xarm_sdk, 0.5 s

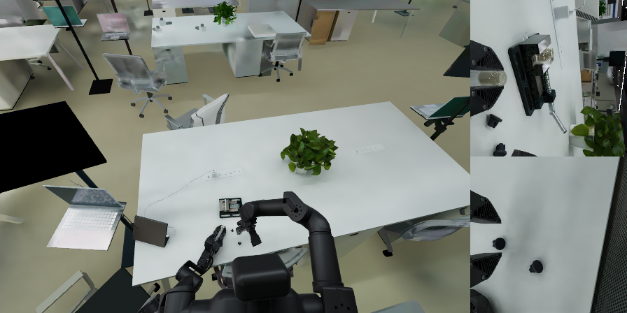R 440 -2 47, 14 5 -99, -39 92 -1, 39. L 472 114 15, 88 -43 -21, -44 -90 0, 21. Camera -50 78 1301, 65 -3 -76, -3 -100 2
right.set_servo_cartesian([440.5, -1.6, 46.8, -179.3, 8.5, -157.2])
right.set_gripper_position(309)
left.set_servo_cartesian([472.3, 114.1, 15.2, -179.4, -78.1, -26.4])
left.set_gripper_position(163)

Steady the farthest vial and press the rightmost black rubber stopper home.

right.set_servo_cartesian([439.3, 1.5, 36.9, -180.3, 8.3, -157.7])
right.set_gripper_position(231)
left.set_servo_cartesian([472.1, 113.9, 15.2, -179.7, -78.1, -26.1])
left.set_gripper_position(0)
